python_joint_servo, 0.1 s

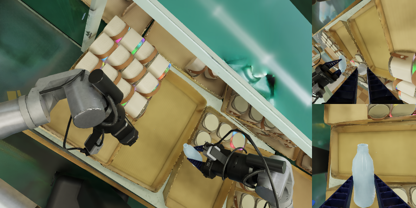R joints -34 -68 9 -131 -96 88 -106, 284 -155 251, 5 50 -86, 97 -24 -8, 43. L joints -43 78 -25 -123 119 68 -103, 279 89 294, -13 -67 -74, 55 57 -61, 20. Camera 211 297 1003, 24 -32 -92, 27 -88 38
right.servo_j([-0.595, -1.194, 0.164, -2.291, -1.676, 1.539, -1.853])
right.gripper.move(0.043)
left.servo_j([-0.747, 1.359, -0.443, -2.142, 2.073, 1.179, -1.790])
left.gripper.move(0.020)

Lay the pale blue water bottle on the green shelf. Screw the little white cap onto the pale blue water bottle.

right.servo_j([-0.673, -1.171, 0.212, -2.290, -1.672, 1.558, -1.844])
right.gripper.move(0.025)
left.servo_j([-0.746, 1.356, -0.436, -2.151, 2.084, 1.157, -1.826])
left.gripper.move(0.015)
